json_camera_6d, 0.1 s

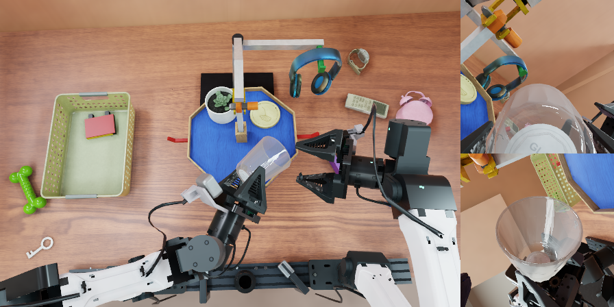R 140 20 641, -93 -12 34, 16 71 69, 93. L 40 35 648, 42 -89 19, 49 4 -87, 61. Camera 895, -1 -32 -95
{"right": {"position": [0.140, 0.020, 0.641], "rotation": [0.328, -0.693, 0.643, 0.156, 0.710, 0.686], "gripper": 0.093}, "left": {"position": [0.040, 0.035, 0.648], "rotation": [-0.768, -0.457, -0.448, 0.486, 0.041, -0.873], "gripper": 0.061}}

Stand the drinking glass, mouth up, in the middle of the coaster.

{"right": {"position": [0.129, 0.017, 0.646], "rotation": [0.332, -0.693, 0.640, 0.158, 0.709, 0.687], "gripper": 0.094}, "left": {"position": [0.040, 0.035, 0.648], "rotation": [-0.770, -0.455, -0.448, 0.484, 0.042, -0.874], "gripper": 0.021}}
